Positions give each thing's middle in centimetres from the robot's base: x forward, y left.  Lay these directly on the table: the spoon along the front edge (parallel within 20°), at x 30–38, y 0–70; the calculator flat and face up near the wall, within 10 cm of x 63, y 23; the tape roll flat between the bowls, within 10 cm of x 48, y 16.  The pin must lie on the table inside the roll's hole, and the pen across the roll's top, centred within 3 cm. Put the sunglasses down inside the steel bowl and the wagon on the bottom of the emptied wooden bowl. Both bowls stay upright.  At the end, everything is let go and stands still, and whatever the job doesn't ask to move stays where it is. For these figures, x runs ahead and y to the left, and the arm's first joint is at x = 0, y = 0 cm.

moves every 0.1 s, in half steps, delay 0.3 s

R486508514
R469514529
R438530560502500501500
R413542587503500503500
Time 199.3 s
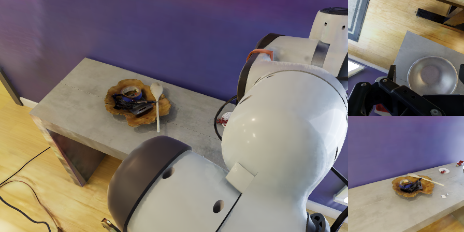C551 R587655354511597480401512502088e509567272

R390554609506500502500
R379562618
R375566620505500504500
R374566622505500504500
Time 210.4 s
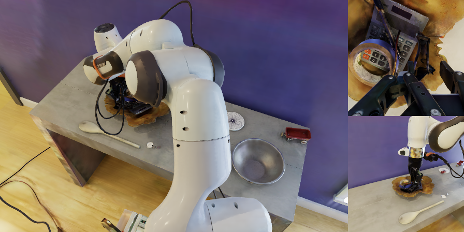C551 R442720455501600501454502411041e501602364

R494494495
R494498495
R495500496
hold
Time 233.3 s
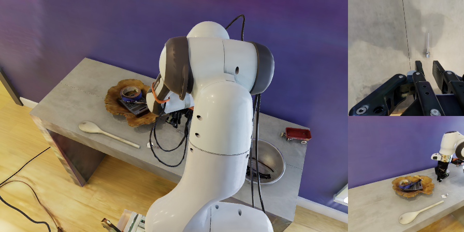C551 R499733435501600500448500414021e519588355

R349460596487514503510
R344482605486516504505
R343504612486516504508
R342516616488516505500
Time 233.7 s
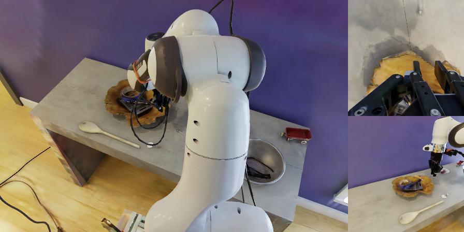C551 R481718445502600497444499417028e513588355

R345530616488514505500
R349538614488514505500
R372550599489512507500
R393552596495510506500
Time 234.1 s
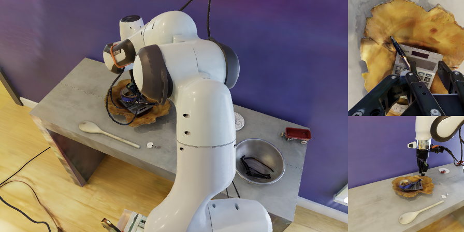C551 R460714458502600493439496421036e504600363

R428528591501508508500
R457502581505508509500
R479486560505506509500
R491494534502504507500
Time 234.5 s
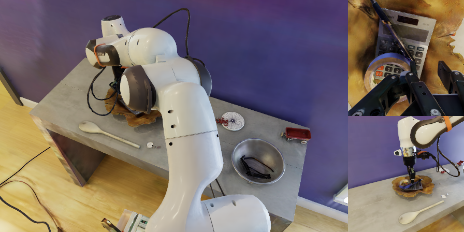C551 R444723464503599486436492423036e494618370

R490506515498502506500
R489516507496502505500
R491516508
R493506512
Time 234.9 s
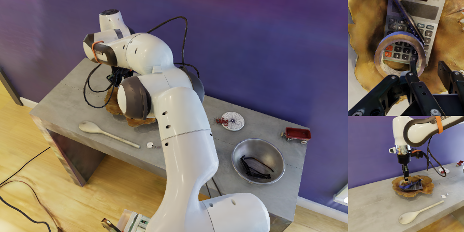C551 R443720471501599490435493425036e491627372

R496494515
R498484512
R502484507
R503490503
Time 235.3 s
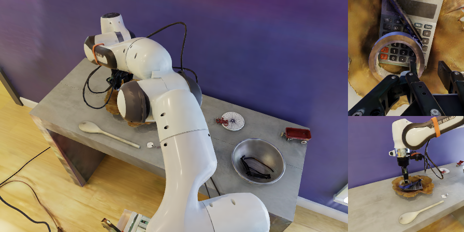C551 R441724471500599488434491426036e491631373

R504496498
R504500495
R504500495
R502500494
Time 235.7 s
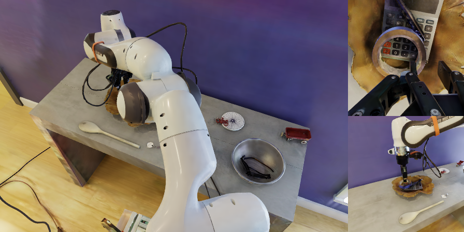C551 R441722473499599489434491425036e490632373

R502500494
R502500494
R502500494
R503498497
R501498498
R501496498
R503496500
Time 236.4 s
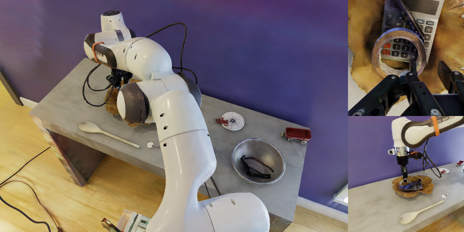C551 R441722472499599488434491425036e490631373

hold
hold
hold
hold
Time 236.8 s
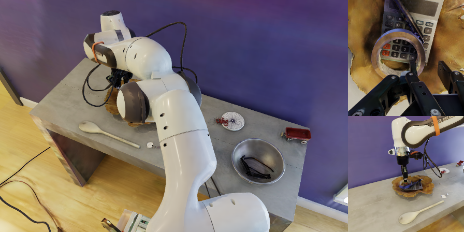C551 R441722472500599488435491425036e491631373

R497502503
R496502502
R496500502
hold
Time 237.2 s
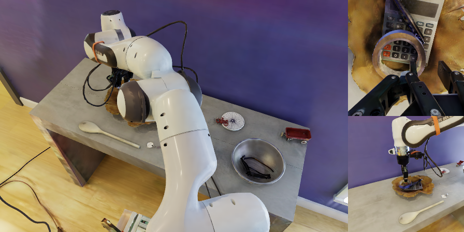C551 R442722472500599488434491425036e491630373

R496518499505500504500
R493536496508500509500
R495552491506500508500
R500556484503500505500
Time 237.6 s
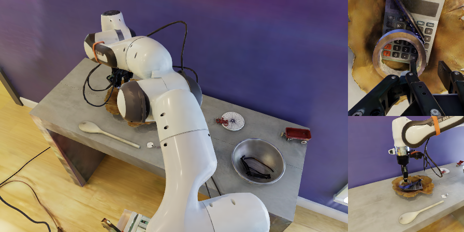C551 R441723473499600490435492425036e491630373

R501548483
R497540487
R495524491
R495514496
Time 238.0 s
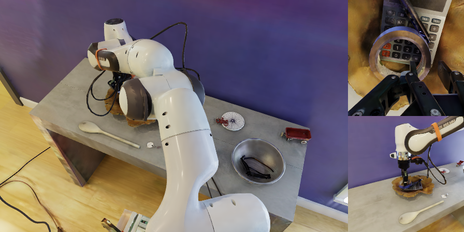C551 R441731472496600493435492425036e492629373

R496508499
R496506502
R496504502
R496504502
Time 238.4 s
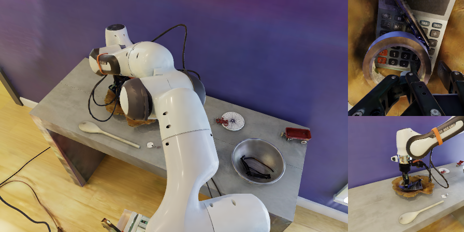C551 R441733471496600493435492425036e493629373

R496506502
R496506502
R496506502
R496506502
R496506502502500501463
R496506502502500501463
R499504502500500500467
R502502501500500500476
R502500501500500500486
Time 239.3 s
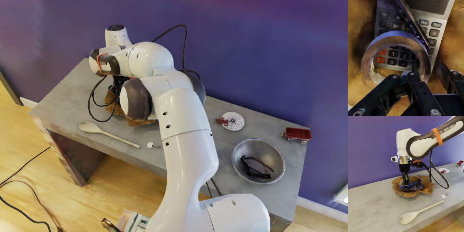C551 R440734471495600493435491424019e493629373

R502500501500500500486
R502500501501500498486
hold
hold
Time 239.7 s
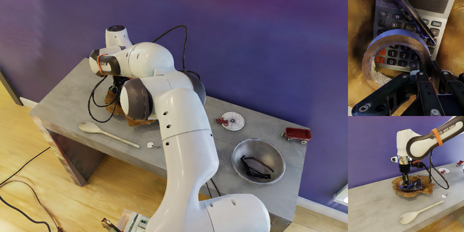C551 R440734471495600493435491425013e493629373

R503480503
R503458503
R516438493
R529422480
R567420444
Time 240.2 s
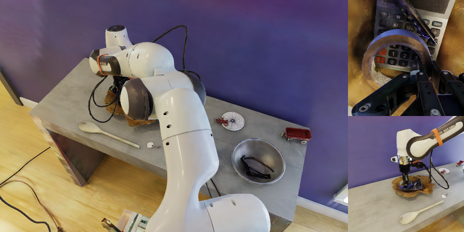C551 R440734471495600493435492424013e493628373

R601424409500500497490
R633436373501500496490
R654446347501498493490
R667458324499496492490
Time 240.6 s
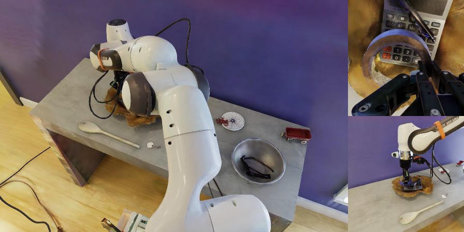C551 R447725469494600496434493425013e499615370

R673474305499496492490
R671490301501496493490
R667492309502496494490
R659502322504496495490
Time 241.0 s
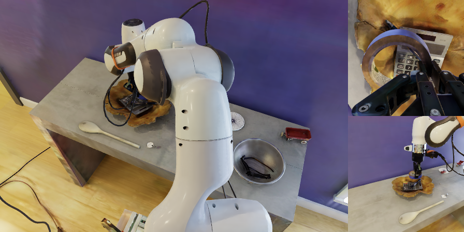C551 R465720456496600497434495425013e508598362

R652510337504498495490
R618528372504498495490
R588540402
R551528438
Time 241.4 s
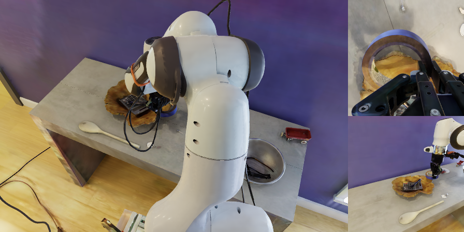C551 R490724432498600498434498425013e516583350

R526510465
R516494484
R514488493
R514486493
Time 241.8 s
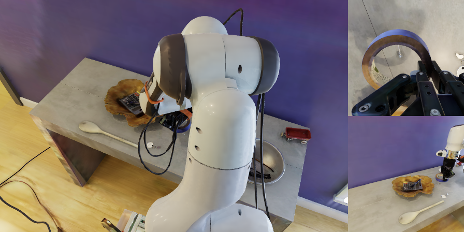C551 R497730423499600499434498425013e518580347

R514488493
R514488493
R511490493
R505492494
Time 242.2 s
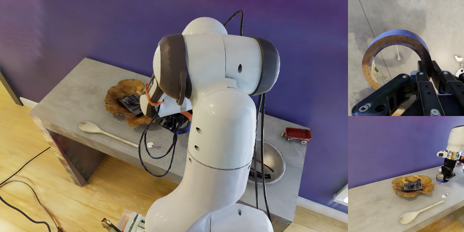C551 R497730423499600499435499424013e518580346

R501496496
hold
R496502499
R496502502
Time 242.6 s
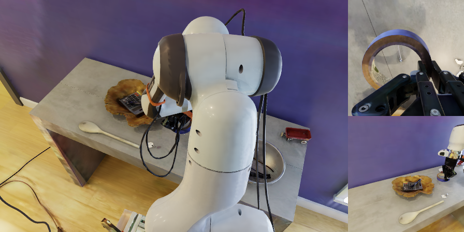C551 R499728422500600500435500424013e518579345

R496502502
R497502503
R497502503
R497502503
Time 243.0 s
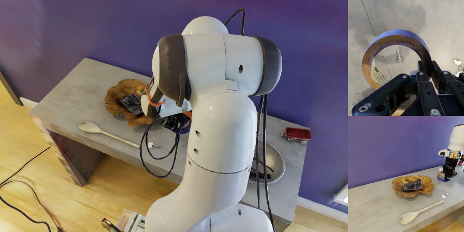C551 R499728421500600500435500424013e518579345

R497502503
R497502503
R495520506505500504490
R494536511508500506490
R494552508506500505490
R496564502
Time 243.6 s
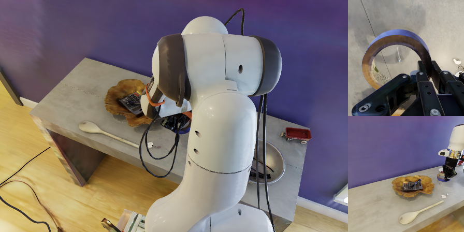C551 R498728422500600500435500424013e518579345

R497564500
R496560502
R498544506
R498532509
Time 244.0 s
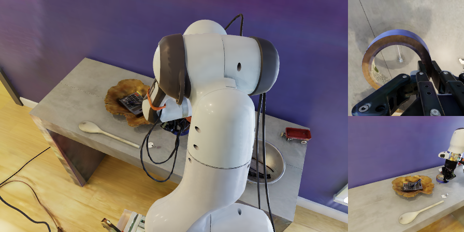C551 R498735422497600503434500425013e518582348

R498520512
R500514513
R500510510
R500510510
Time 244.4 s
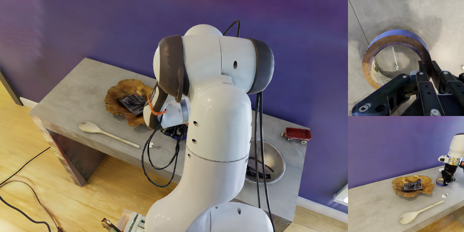C551 R498739421497600503435500424013e518584352

R498510509500500500518
R498512509500500500518
R499510507500500500518
R499510504500502500510
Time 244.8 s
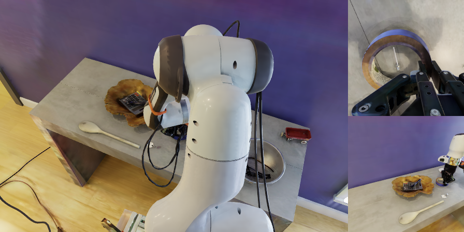C551 R498739422497600503435500424013e518585352

R500506503
hold
hold
hold
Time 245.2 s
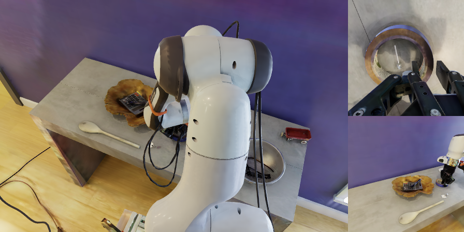C551 R497741423497600503435500424031e518586353

hold
R500498497
R497498497
R497498497
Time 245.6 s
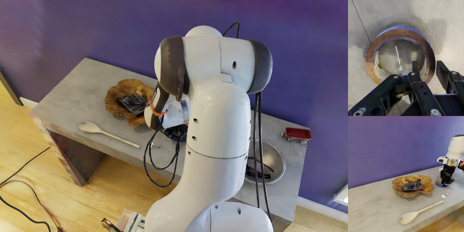C551 R498741423497600503435500424031e518586354

R497498497
R498498496
hold
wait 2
R501478496
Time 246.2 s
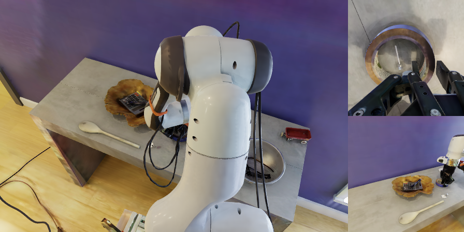C551 R497741423497600503435500424031e518586353

R501458496
R490440510498494499500
R479428519496490499500
R451424550491478498500
R427424580488466498500
R404434607486454499500
R388446623482446500500
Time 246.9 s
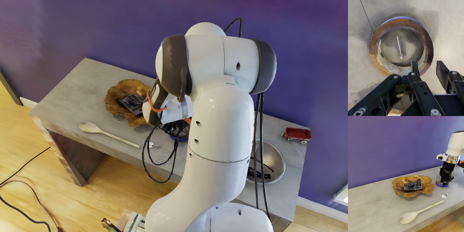C551 R494734426497600503437500423031e518584351

R378468636480440502500
R372488643477438502500
R375512640479444503500
R381528638480448502500
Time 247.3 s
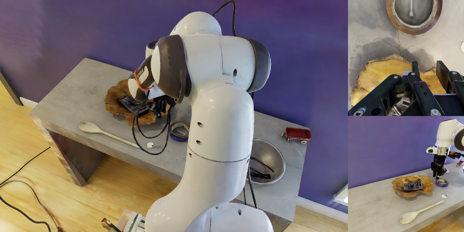C551 R481721441499600498456497410031e515587354

R405550613485460503500
R425562591487468503500
R452552562490480502500
R473538540493486502500
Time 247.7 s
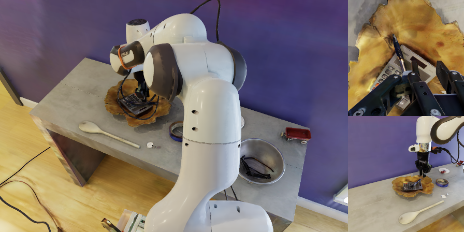C551 R463721459501599489479490403031e509603366

R484520523494488501500
R489506514497490500500
R488500505497490500500
R487500503497490500500
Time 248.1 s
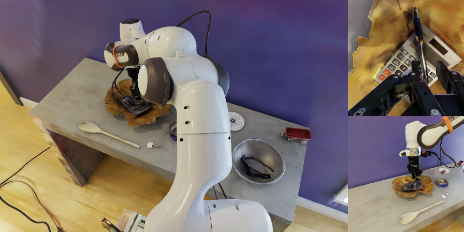C551 R460726465500599487483487402031e505614371

R489502501497492500500
R492504501
R497506503
R500504503
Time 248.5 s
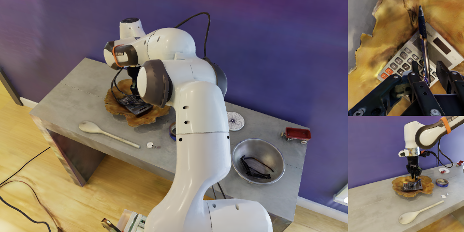C551 R459726465501599486486487402031e504616372

hold
hold
R500496497
R498496496
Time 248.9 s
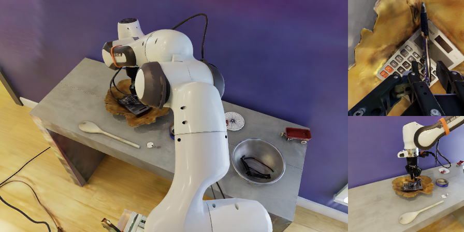C551 R459727466501599486488486402031e503618372

R498498496
R501498496
R501498496
R501498496
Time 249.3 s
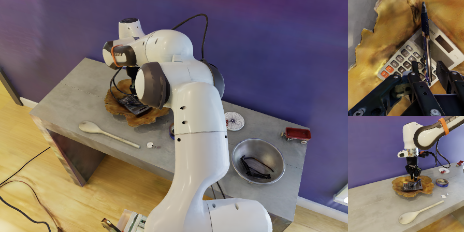C551 R458727466501599486487486402031e503618372

R501498496
R510510490499490502500
R517520486499482502500
R518522484499482502500
R519528487499486502500
R518528491502490501500
R514528496503492503500
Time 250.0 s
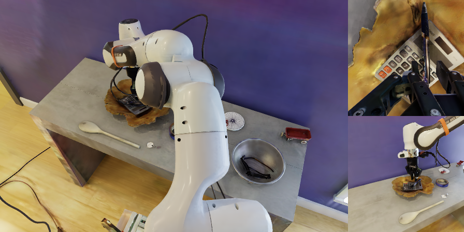C551 R459728464501599484493485401031e504618373

R510526498503494503500
R507526501504496501500
R506526502
R503528503
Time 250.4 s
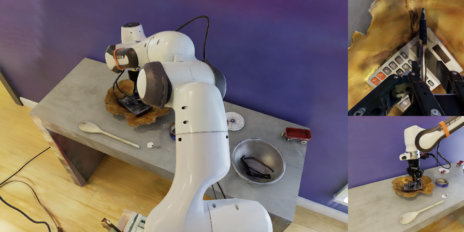C551 R461731462501599483497483401031e505618373

R505530504
R503524505
R505520507
R504514508
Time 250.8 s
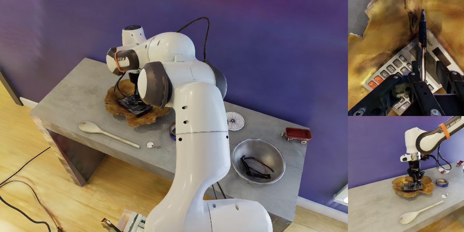C551 R461734462501599483497483402031e505618373

R504510508
R504510508
R504510508
R503510505
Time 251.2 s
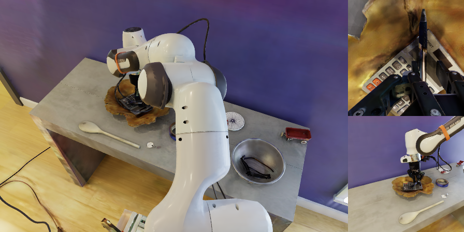C551 R461735461501599483497483402031e505619373

R503508503
R502504501
hold
R496498499
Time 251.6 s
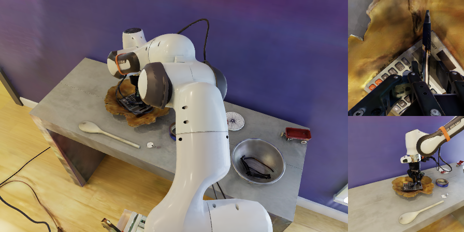C551 R462736462502599485498485401031e505619373

R496498499
R496498499
hold
hold
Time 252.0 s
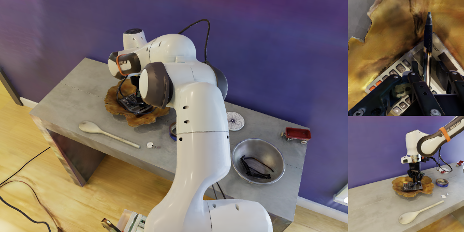C551 R462736463501599485498485401031e505619373

hold
hold
R500500500500500500468
R500500500500500500468
R500500500500500500471
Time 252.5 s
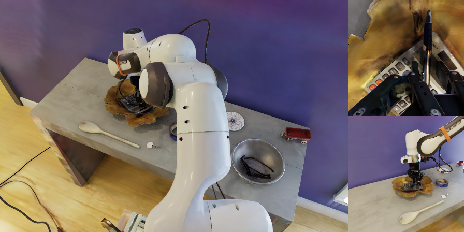C551 R461736463501599485498485401031e506619373

R500500500500500500481
R500500500500500500489
R500500500500500500489
R502480501500502500489
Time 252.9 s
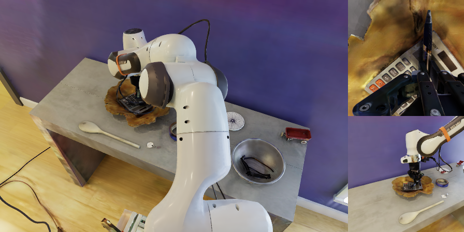C551 R461736463501599485498485401011e506619373

R503460503
R527446483501518498490
R552434462503534497490
R580436434504556495490
R596442411507570495490
R608452397507580495490
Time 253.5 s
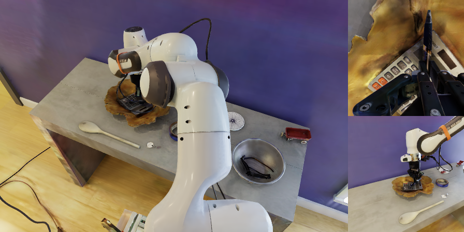C551 R464731463500599487489487401011e509613371

R611460390506586492490
R610466388506588492490
R603470390509590492490
R603476390509590492490
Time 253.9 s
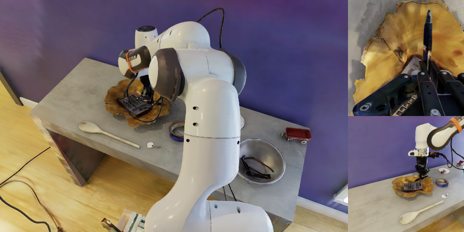C551 R476728455497599490459490410011e514601365

R604480392509590492490
R606490393508584494490
R605500397509578495490
R576518420508558496490
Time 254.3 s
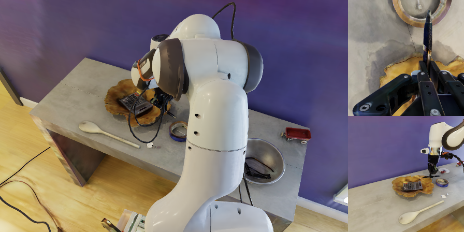C551 R491727443498600495424496435011e517590357

R551532441504542498490
R524538465503526500490
R510540482503516500490
R504532495503510500490
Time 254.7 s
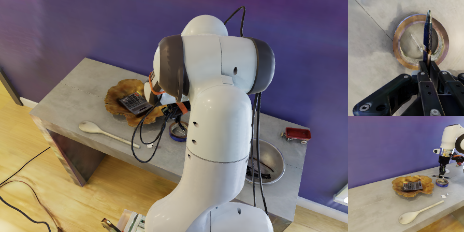C551 R504731431500600499408499461011e518584351

R503524500501506498490
R505512504
R506502505
R506498508
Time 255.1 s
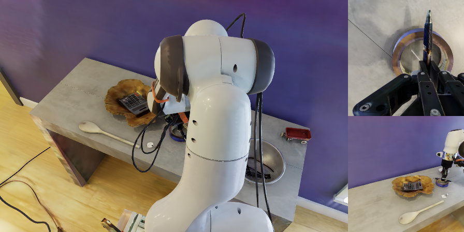C551 R504736428499600499406499465011e518585352

R506498508
R506498508
R505498507
R503498505500504500515
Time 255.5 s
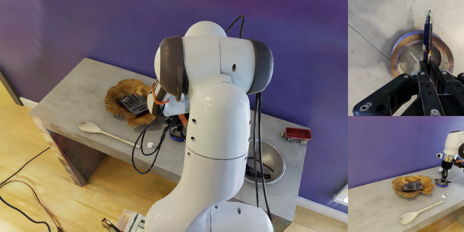C551 R504737428499600499406499465011e518586353

R502498504500502500515
R500500503500502500515
R500500500500500500507
hold
